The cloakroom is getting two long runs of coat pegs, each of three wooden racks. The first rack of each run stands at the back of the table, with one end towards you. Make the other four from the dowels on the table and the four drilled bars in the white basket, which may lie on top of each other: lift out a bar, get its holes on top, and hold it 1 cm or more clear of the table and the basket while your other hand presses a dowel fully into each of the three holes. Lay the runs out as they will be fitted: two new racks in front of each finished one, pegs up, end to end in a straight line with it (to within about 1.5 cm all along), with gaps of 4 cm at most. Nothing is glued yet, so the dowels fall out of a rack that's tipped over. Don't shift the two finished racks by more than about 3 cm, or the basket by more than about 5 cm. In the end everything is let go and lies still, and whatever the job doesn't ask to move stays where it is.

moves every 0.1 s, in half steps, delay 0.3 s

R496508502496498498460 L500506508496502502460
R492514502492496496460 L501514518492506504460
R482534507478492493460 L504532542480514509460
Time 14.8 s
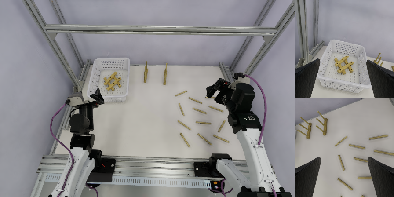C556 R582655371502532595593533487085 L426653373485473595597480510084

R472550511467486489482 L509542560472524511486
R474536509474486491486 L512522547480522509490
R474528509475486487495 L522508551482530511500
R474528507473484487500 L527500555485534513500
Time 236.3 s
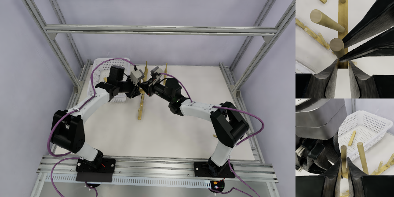C556 R487665390419498558558510581008 L487682390570556544553500415017

R498504496506498496493
R498504496
R500504498
R500504498
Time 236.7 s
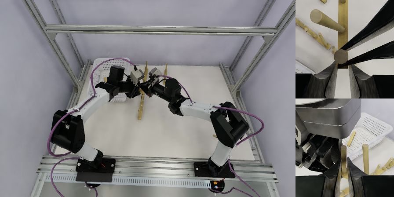C556 R487665389417498555555502583008 L487682390570556544553500415017

R500504498
hold
hold
R500504498
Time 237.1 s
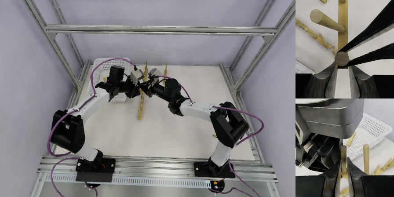C556 R486665389417498555555501583008 L487682390570556544553500415017

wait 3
R500504500498500500514
R500504498498500500508
R500504498498500500507
R500496498
R498488498
R498486500502498504500
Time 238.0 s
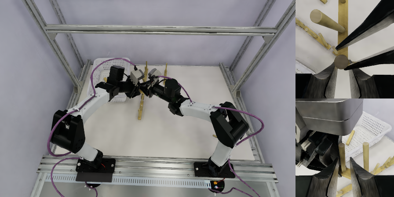C556 R487667389417500556556501583016 L487681390570556544553500415017

R498486498502498504500
R498488498
R498488500
R500488498
R504488496
R506488494
R510490492
R521490483
R533488476
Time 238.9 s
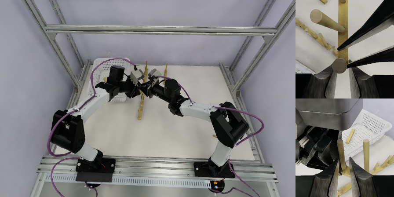C556 R487667389417500556556501583016 L487681390570556544553500415017

R556482463500500504500
R574470457500500506500
R576464456500502508500
R587468472488508511500
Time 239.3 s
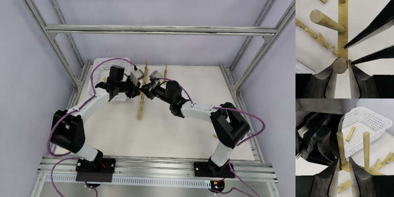C556 R489669387417501556556502583016 L487682390570556544553500415017

R589482480476512511500
R575500487472512509500
R580512490462514510500
R582522488456516510500
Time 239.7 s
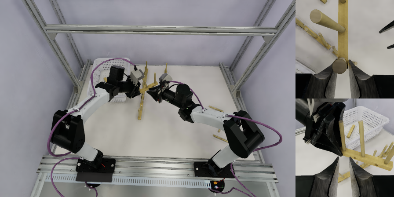C556 R502665381418499557557506582016 L487682390570556544553500415017

R566522489462512508500
R576522489460514510500 L504500500500498500490
R575522487458514510500 L506500502500496500490
R561524487462512508500 L506500504
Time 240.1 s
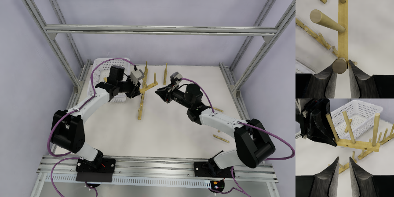C556 R514666380423505563563521575016 L487682390570556544553500415017

R571522487460514508500 L512500509500488500490
R575524485456514510500 L521500513500484500490
R561524483462510508500 L519500513500484500490
R573526485458514510500 L521500519500480500490
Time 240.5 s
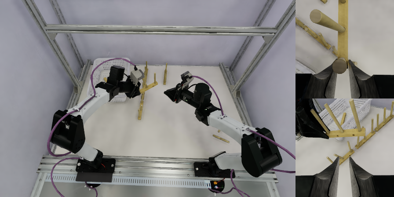C556 R524667380427511567566534567016 L487682390570556544554500416017

R571530479454512510500 L523502527500474500490
R557528479462510510500 L519504525500476500490
R567524481460512510500 L525506527500474500490
R567520479461512512500 L523508529500472500490
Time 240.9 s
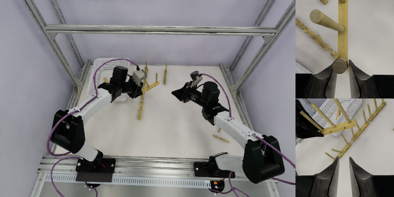C556 R533669379430518570568546557016 L490681390568556547558500418017

R567518479459510512500 L530508533500468500490
R567510483462512510500 L536506534500466498490
R541498484472506509500 L534506534500464498490
R525488487482502507500 L532504537502464498490
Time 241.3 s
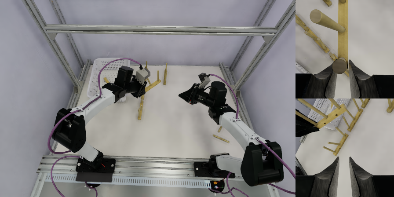C556 R544674378435528570570558542016 L494681391563557553564500423017

R511486487490500504500 L530504537502462498490
R506484492494500504500 L530504537502462500490
R502480496 L530504535502462500490
R502476500 L530504535502462500490
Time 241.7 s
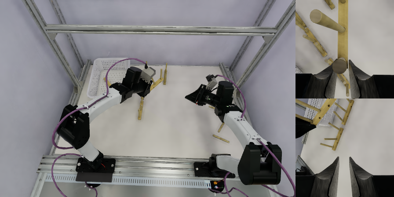C556 R551677376437536569569566529016 L501682394555557561574500433017

R504476500 L525508531500462500490
R504476502 L523510531500462500490
R504478502 L523514529498462500490
R502484500 L521518525498462502490
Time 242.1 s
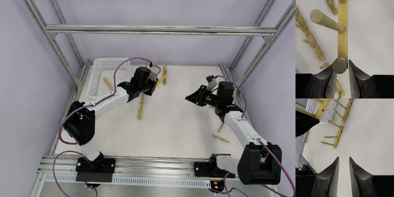C556 R551677376436537568569567528016 L508681397548556568582500442017

R502492498 L521520523496462504490
L519520521496462504490
L517522521496462506490
L515524519496460506490
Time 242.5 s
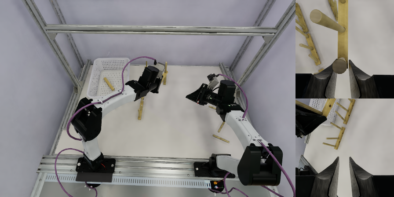C556 R552674376436535569568567529016 L514680400539555574588499453017

L515532519496460506490
L515536517496460506490
L513550517496462508490
L511558516496462508490
